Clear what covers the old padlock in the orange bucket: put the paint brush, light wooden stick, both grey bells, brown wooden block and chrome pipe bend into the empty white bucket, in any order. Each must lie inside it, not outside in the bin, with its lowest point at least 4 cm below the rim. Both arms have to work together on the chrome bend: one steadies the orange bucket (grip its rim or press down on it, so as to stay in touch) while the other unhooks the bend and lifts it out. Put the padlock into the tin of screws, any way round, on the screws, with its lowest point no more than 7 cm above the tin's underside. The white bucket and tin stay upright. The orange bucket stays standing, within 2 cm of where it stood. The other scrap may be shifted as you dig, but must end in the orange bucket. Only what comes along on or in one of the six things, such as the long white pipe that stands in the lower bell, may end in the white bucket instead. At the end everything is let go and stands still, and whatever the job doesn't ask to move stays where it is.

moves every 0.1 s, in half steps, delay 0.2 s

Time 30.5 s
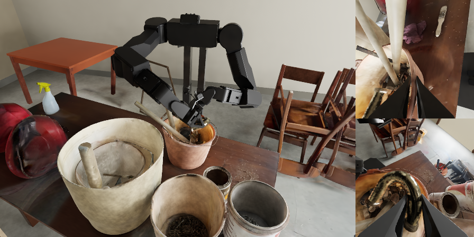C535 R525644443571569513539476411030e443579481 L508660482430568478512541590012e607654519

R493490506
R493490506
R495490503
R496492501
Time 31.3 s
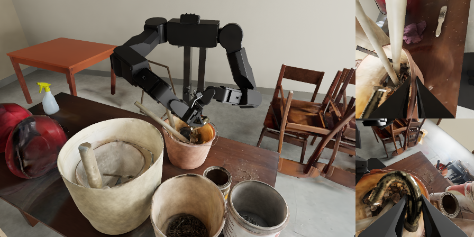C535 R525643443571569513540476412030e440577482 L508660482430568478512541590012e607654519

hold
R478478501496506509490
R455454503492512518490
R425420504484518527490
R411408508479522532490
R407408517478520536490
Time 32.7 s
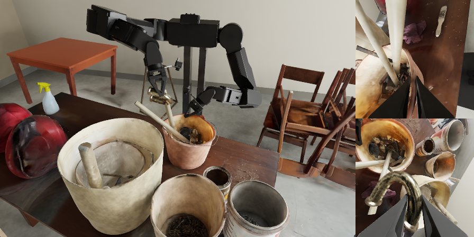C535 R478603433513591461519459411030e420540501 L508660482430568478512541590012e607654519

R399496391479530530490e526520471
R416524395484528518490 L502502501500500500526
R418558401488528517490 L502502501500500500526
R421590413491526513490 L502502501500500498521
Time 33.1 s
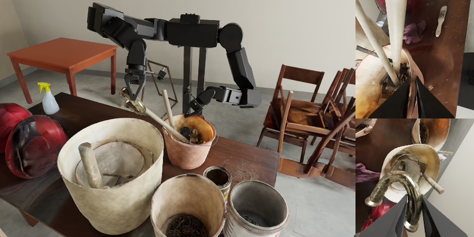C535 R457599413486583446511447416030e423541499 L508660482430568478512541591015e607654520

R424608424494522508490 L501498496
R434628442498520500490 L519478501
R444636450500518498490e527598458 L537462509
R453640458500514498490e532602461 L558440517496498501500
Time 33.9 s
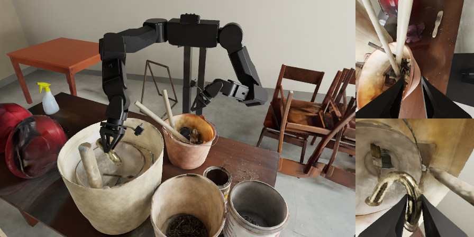C535 R437640389477578442493440421030e435570485 L520648487431568477508538592036e618649521

R472602495501510506490 L535450524494496500505
R481578499501506504490 L521474511
R484566504501504506490 L510488508e521478495
R489564515506504507490 L507496504e517482494
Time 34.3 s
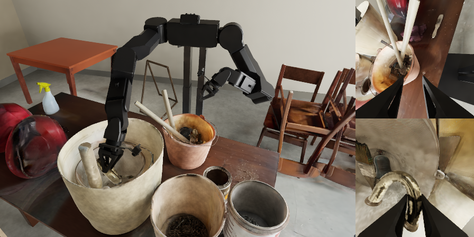C535 R434655385476577441490438422030e445581481 L527639491432568473503540592040e625644522

R498562523509502504490 L507498504
R509552520509498502516 L503496503
R516544517509496502516 L503496503
R516544517507498502515 L502498501
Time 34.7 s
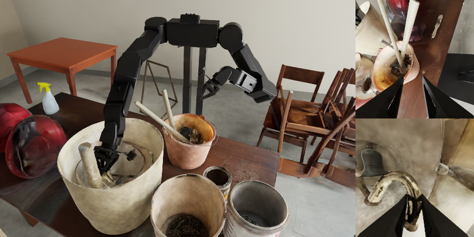C535 R429657385473576441488437423030e450585480 L527639492432568473503539592040e626642522

R515532511e506518500
R507512504
hold
hold
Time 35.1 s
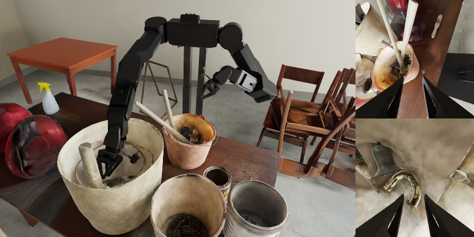C535 R431663387473578444490440421044e450587480 L527639492432568473503540592040e627642522

hold
hold
hold
hold
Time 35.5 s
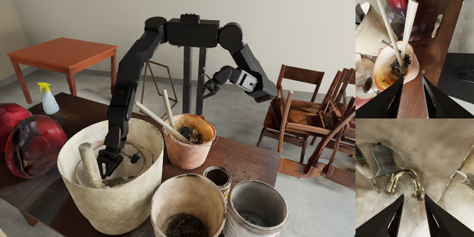C535 R432663387473578444490440421044e450587480 L527639492432568473504540592040e627642522

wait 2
R500468502
R503438503
R511394512503486503500
R516362517503478512500
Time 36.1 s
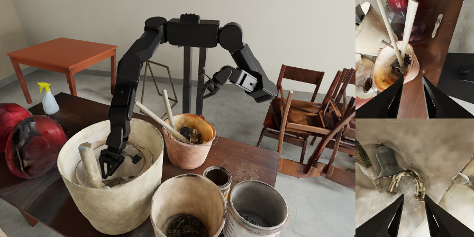C535 R433661389471579445491441420044e446582481 L527639492432568473504540592040e627642522

R543372531507460519500
R562396542513448526500
R566416552518442531500
R556420552518444531500e480422526
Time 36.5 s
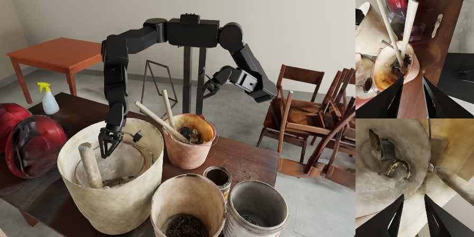C535 R440635395474579444523449417044e434562486 L527639492432568473504540592040e627642522

R559420562516448525500e479426530
R576426572518452514500
R592436580518458506500
R599452585518466498500
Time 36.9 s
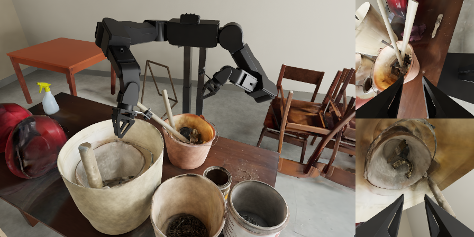C535 R453622408481583447558466426044e432548491 L527639492432568473504540592040e627642522

R599484591521478485500
R599496591523488476500e478504510
R596502579520494474500e478520503
R603512573519496469500
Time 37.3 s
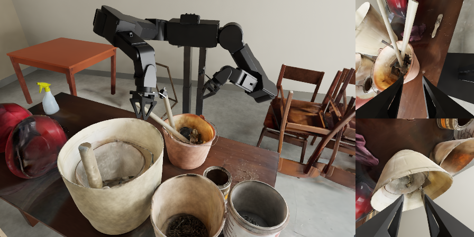C535 R470619424493590458565472429044e431542493 L527639492432568473504540592040e627642522

R604544571522492472500
R607552564521488476500
R613562542516482480496
R623570529513476485500
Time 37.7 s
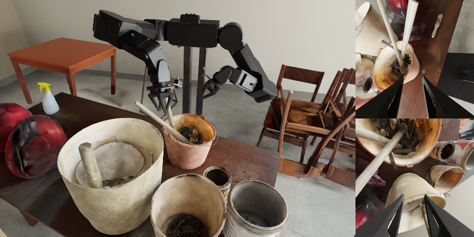C535 R488624438512595471561470426044e432547491 L527639492432568473504540592040e627642522

R618582512512474489500
R610584493508474492500e577586452
R586578481504482493500e568580465
R570574483506488490500
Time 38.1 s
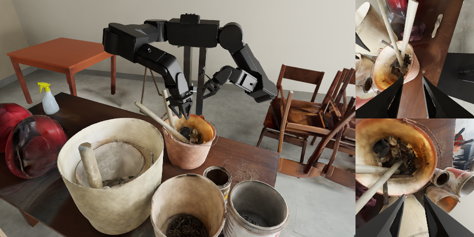C535 R511640442524595482573470439040e441559484 L527639492432568473504540592040e627642522

R535560483503496497500
R511554485
R498548490
R496544493
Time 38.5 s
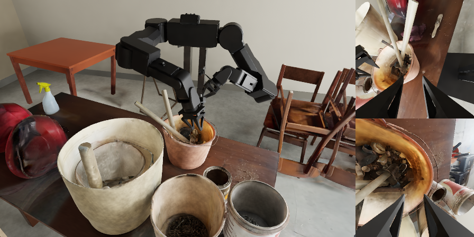C535 R521652441529595486576468443040e450570480 L527639492432568473504540592040e627642522

R500526494
R500512494
R502504493
R502504493
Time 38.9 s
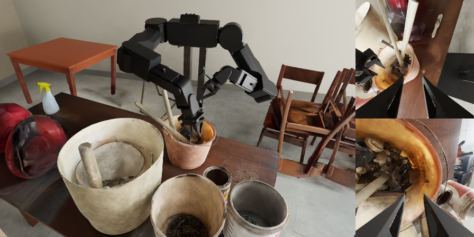C535 R520656441528595486576469443040e451573479 L527639492432568473504540592040e627642522

R502504493
R502502493
R503502495
R501502498
hold
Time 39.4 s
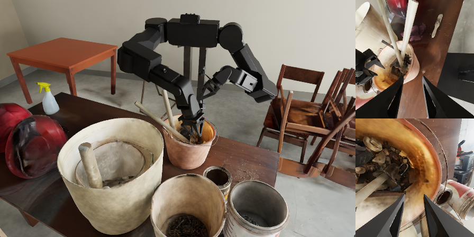C535 R520657440528595486575469442040e451573479 L527639492432568473504540592040e627642522

hold
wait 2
R511522493
R520544489
R523564492
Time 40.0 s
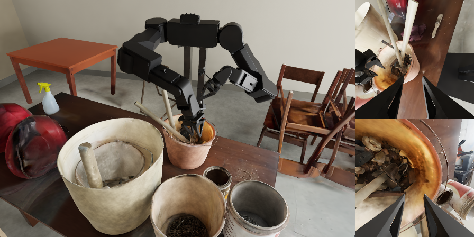C535 R522659439529595485575468442040e454576479 L527639492432568473504540592040e627642522

R517568494
R502554493
R495542497
R491532498
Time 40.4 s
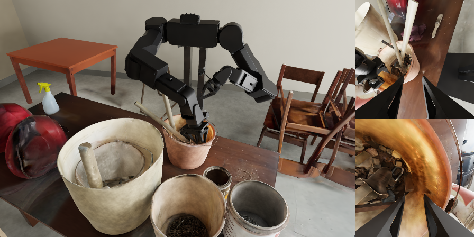C535 R526669438529595486575468442040e459581478 L527639492432568473504540592040e627642522

R494530501e497530503
R497530503e497530503
R501528506
R496522499
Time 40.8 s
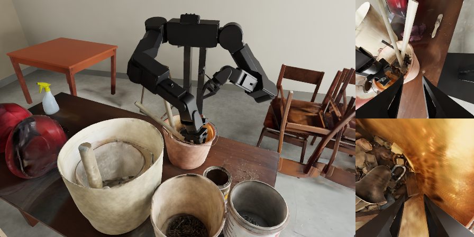C535 R524676438528595486576469442040e460586478 L527639492432568473504540592040e627642522

R496522499
R498516500
R499516502
R499516502
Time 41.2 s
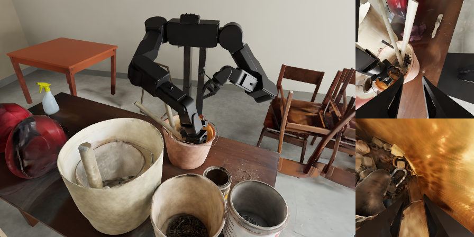C535 R524678438529595486575469442039e460588478 L527639492432568473504540592040e627642522

R499516502
R499516502
R499516502
R499516502
R499516502
R499516502500500500494
R499516502500500500494
R497516505
R495510505
